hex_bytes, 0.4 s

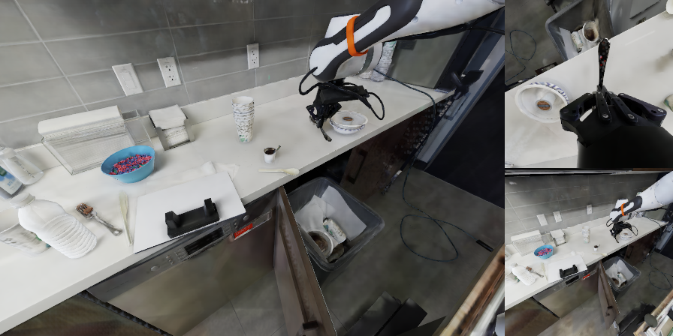R 253 366 682, 1 99 11, -99 2 -12, 8. Camera 451, -3 65 76, 100 5 0

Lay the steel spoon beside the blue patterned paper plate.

76C67A9F87A981D486FF9
